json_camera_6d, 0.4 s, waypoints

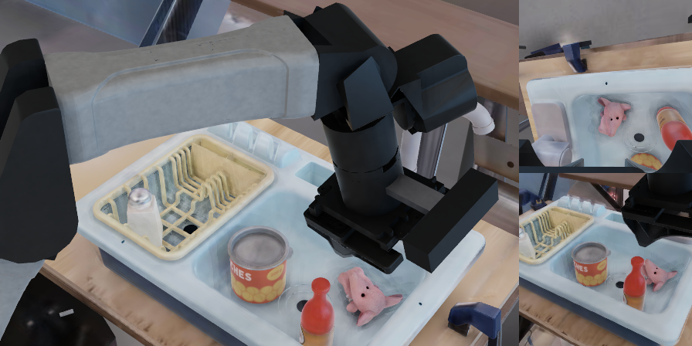R 95 59 789, 26 67 70, -69 63 -35, 45. Camera 687, 0 -77 -64
{"arm": {"position": [0.095, 0.059, 0.789], "rotation": [0.676, 0.394, -0.623, -0.691, 0.632, -0.350], "gripper": 0.045}}

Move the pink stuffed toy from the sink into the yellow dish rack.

{"arm": {"position": [0.106, 0.099, 0.822], "rotation": [0.499, 0.569, -0.654, -0.859, 0.424, -0.286], "gripper": 0.046}}
